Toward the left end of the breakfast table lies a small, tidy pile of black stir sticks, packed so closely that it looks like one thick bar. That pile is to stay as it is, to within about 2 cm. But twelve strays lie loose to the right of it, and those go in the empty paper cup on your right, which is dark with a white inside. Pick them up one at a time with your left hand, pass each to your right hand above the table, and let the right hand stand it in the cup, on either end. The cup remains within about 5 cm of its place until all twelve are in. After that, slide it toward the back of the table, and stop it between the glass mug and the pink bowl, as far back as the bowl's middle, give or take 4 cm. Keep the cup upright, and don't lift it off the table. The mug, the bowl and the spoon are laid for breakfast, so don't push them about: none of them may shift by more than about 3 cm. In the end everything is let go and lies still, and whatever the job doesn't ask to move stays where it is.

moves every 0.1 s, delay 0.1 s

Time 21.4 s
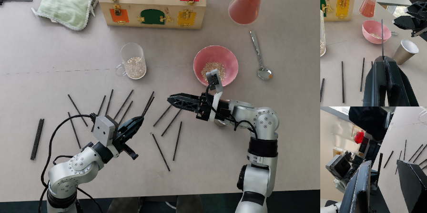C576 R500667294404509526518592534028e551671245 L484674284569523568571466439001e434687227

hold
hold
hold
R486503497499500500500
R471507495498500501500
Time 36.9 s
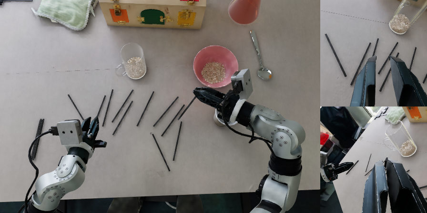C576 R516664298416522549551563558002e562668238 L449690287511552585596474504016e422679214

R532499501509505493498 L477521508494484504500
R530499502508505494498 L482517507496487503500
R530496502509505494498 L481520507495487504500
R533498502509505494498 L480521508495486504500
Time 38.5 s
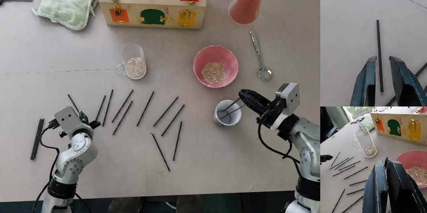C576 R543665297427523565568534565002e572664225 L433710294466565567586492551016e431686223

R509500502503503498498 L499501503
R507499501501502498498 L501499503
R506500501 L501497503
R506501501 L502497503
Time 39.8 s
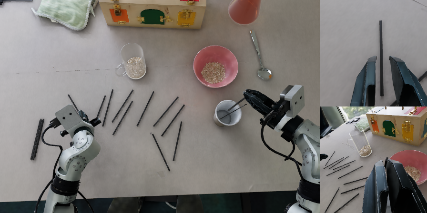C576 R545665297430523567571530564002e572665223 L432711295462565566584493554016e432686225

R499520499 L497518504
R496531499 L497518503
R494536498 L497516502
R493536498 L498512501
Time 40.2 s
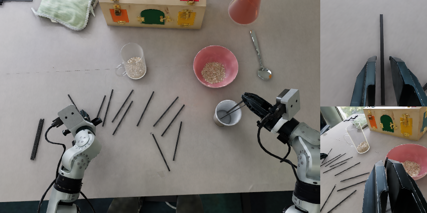C576 R545672297430524568572531563002e572668222 L431716297462565566584493554016e433687225

R494534498 L499510499
R494527498 L501510496
R495521498501499500498 L501510495497500500500
R496511499501499500514 L502510495497500500483
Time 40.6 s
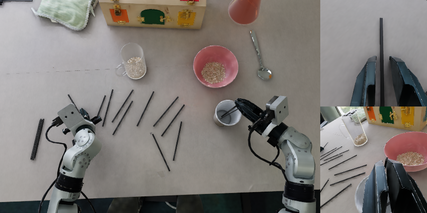C576 R544683296431523568572530563002e569673220 L431716298461563567583492555016e434687225

R496506499501499501511 L501510495496500500483
R497502499501499501508 L502509495496501499494
R496502499 L501509494496501500500
R497502499 L501509495496501500500
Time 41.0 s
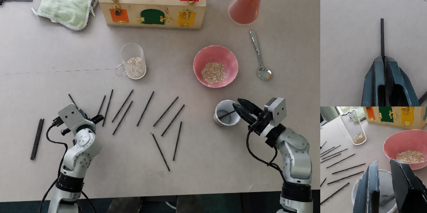C576 R544685296431523569572529563012e569674220 L431716298461562568583492555003e434687225

R496501499 L500509495496500500500
R496496499496497502500 L503503494498505499498
R496490499493496505500 L505496494501511497498
R490483498490495507515 L513486493503517495498
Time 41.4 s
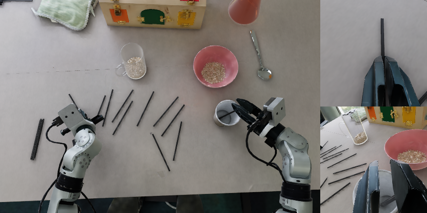C576 R544685296429523567571531564012e569674221 L431716298463563569585492552003e433687224

R485479497488495510515 L520477494506519494498
R476479496487494510509 L527468496509520493498
R471481496487494510500 L530465496510520493498
R466487496486494510500 L533465495510520493498
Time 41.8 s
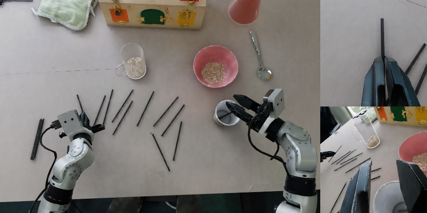C576 R538678296423523560563545563027e569671225 L437710295483561578594485532003e428684219

R464491495486494510500 L533466494509520494498
R463494495486493510500 L533467494509520494498
R463494495487493509500 L533468493509520494498
R462495495487493509500 L533469492509520494498
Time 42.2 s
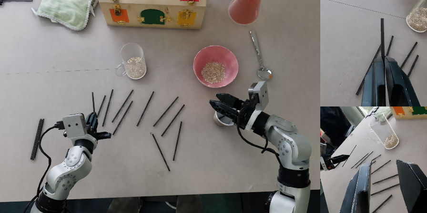C576 R526674296417522551553561559027e566671231 L449700292507553585597476507003e424681216

R463496495486494509500 L533469492509520494498
R463496495486494510500 L533470492508520494498
R463495495487493510500 L533471491508519494498
R464493495487493510500 L533470491508520494498
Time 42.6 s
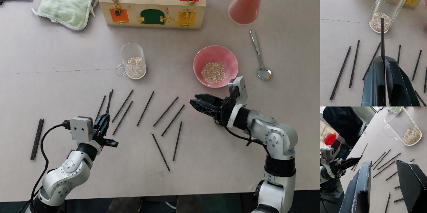C576 R513674295412520542542575552027e560673237 L460690289531543584593470481003e422678215

R466492496488494509500 L531471492508518494498
R476494496491495507500 L521479495506513496498
R480492496494496506500 L517483495505511496498
R482491497495496505500 L514484496504510497498
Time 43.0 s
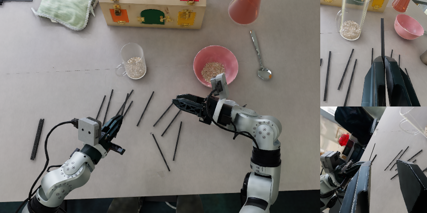C576 R504672295408516535532584544027e554674241 L470682286550534579586466461003e421677217

R480489496495495506500 L514484496504509497498
R484491497495496505500 L512486497503508497498
R487493497496497504500 L508490497503506498498
R489493497497497504500 L506492498502506498498
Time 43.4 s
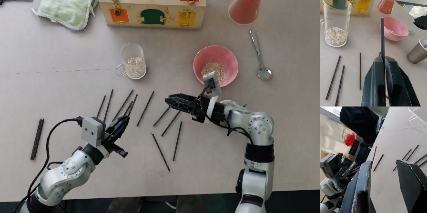C576 R499671295406514532526588539027e551674243 L475678285559529575580466450003e421676219

R490491497497496504500 L505493499502505498498
R490490497497496504500 L504492500503505498498
R490491496496496504500 L504492500503506498498
R490492496496496504500 L504492500503506498498
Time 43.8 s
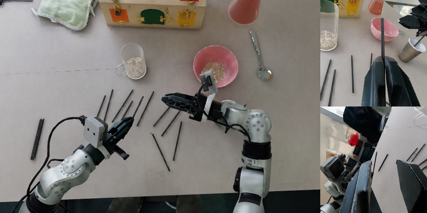C576 R497669295405512530523590536027e550674245 L478675283566526570574464443003e421676219

R492492496497496504500 L502494501503504499498
R494493497499497503500 L499496502
R495495496500497502500 L498498502
R495495496 L497498502
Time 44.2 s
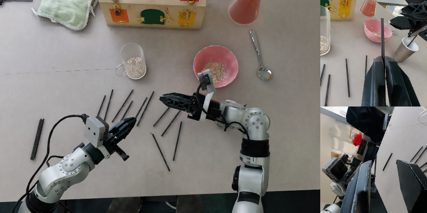C576 R495669295405510528520592533027e549673245 L479674283570523567570465438003e421676220

R495495496 L497499502
R495495497 L497498502
R496496497 L497499502
R497497498 L498499501
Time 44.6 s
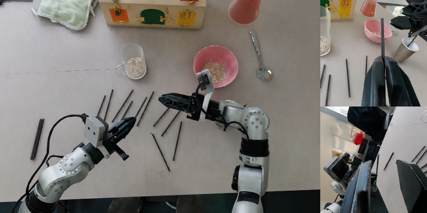C576 R495668294404509527519592534027e548673246 L479674283570523567571465438003e421676220

R499498499
hold
hold
hold
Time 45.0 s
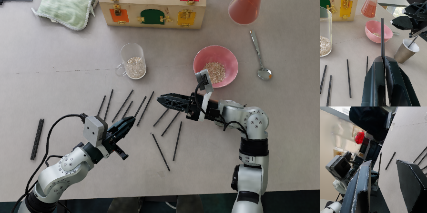C576 R494667294404509526517592534027e548673246 L479674283570523568571465439003e421675220

hold
R485504498
R471507496
R475504496
R480504500
R481504502
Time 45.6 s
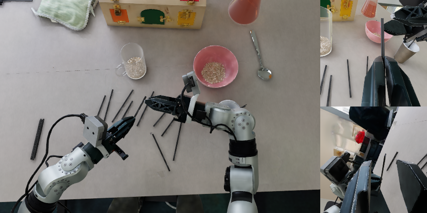C576 R487669293404508525517592534027e544676246 L479674283570523568571465439003e421675220

R484505501500501499473
R493504502501502498473e490503500
R499503502501501498485e494502500
hold
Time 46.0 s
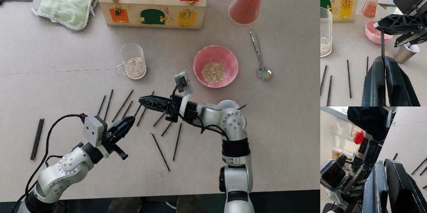C576 R482670294404509526518592534002e541676246 L479673284570522568571465439003e421675220

hold
hold
R503500502503501498498 L497499498498499502515
R506500505506503496498 L493497496497498504515
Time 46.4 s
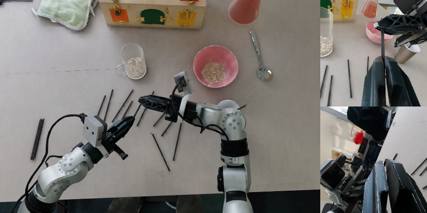C576 R482670294404509526518592535002e540677246 L478674284569523568571465439004e420675220

R518498509510505492498 L482500494495496507511
R528496511513507490498 L475503493495495508500
R537495510514507490498 L471510497495494508500
R539493507513506491498 L472513501496495507500
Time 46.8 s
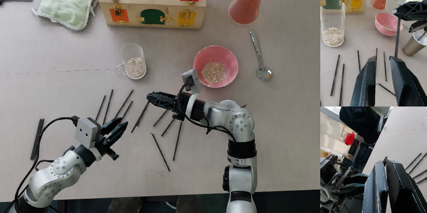C576 R489669296407515532529585543002e544675246 L472676282563534570577469445016e418671217

R538496506511506492498 L475515504497495506500
R538495505511505492498 L474518506498494507500
R540495505511506492498 L474521507497495508500
R539495505510506492498 L476521507497495507500
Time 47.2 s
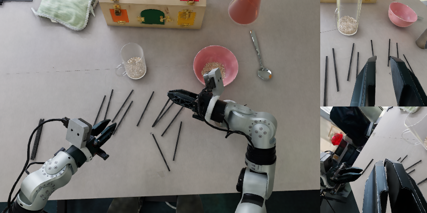C576 R502667297410520540540575552002e553673243 L464681283557541571582472450016e417669214

R539495504511506492498e528488486 L477523507496495508500
R541495503511506492498e528487484 L477526507496495508500
R539496504511506492498 L479525507496495507500
R537496503511505493498 L479525508497495507500
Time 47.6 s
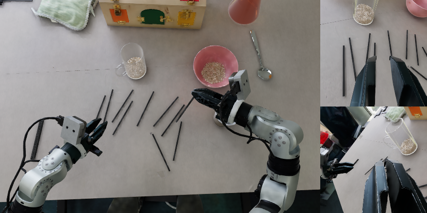C576 R516665297415523548551564558002e562669238 L456690285549549572587477456016e417670213

R542495504512506492498 L480526509496495507500
R542496504512506492498 L481525509497495507500
R539495504512506493498 L483524509497495507500
R536495503511506493498 L486522508497496506500
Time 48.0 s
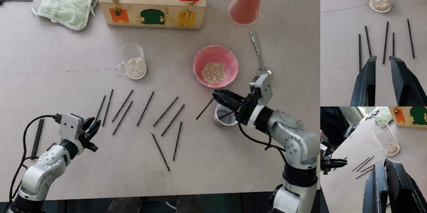C576 R528665297420525554558552562002e568666233 L450699287541556572591482462016e417670214

R533495503510506494498 L488518508498497506500
R528495503509505495498 L490516506498497505500
R523496503507505496498 L493511505499498504500
R521498504506505496498 L495508505499498504500
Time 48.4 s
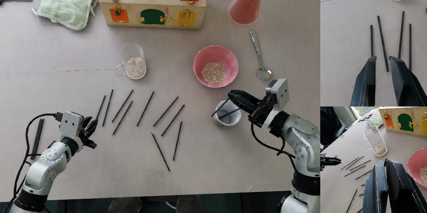C576 R536664296423524559563543565002e571664228 L447706289535561571593486465016e418672216

R519499503506505496498 L496506505500498504500
R518500503506505496498 L497506505499498503500
R517499503506505495498 L497506504499498503500
R515498503506504495498 L497506505499498503500
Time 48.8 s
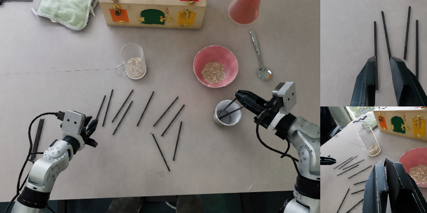C576 R541665297426524562566537565002e572664226 L446708290533563570594489467016e419673218

R516498503506504495498 L497506504499498504500
R515499502505504496498 L497504504500498503500
R513498502504504497498 L498502503
R510498502503504498498 L498500503
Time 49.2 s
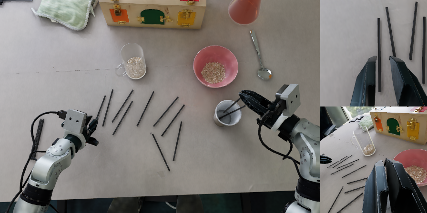C576 R543666297428524565569532565002e572664224 L446711291530566569594491469016e419674219

R508497502502503498498 L499498503
R507498502501503498498 L499497503
R508498502501503499498 L499497503
R508499502501503499498 L499497503
